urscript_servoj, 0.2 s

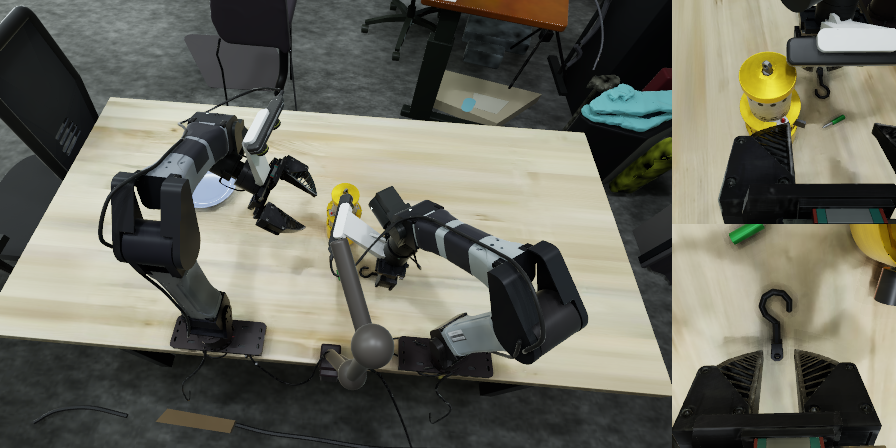R joints 34 80 43 -48 -5 -50, 182 -107 28, 3 12 -99, 99 -11 2, 30. L joints -2 94 72 -82 60 106, 244 77 188, -14 -86 -49, -99 17 0, 80. Camera -170 -8 846, 50 3 -87, 9 -100 2
servoj([0.5873, 1.3908, 0.7536, -0.8439, -0.0813, -0.8660]) # right
rq_move(174) # right
servoj([-0.0343, 1.6336, 1.2512, -1.4266, 1.0389, 1.8488]) # left
rq_move(36) # left

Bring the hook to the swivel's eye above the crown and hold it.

servoj([0.5891, 1.4055, 0.7363, -0.8165, -0.0866, -0.8722]) # right
rq_move(175) # right
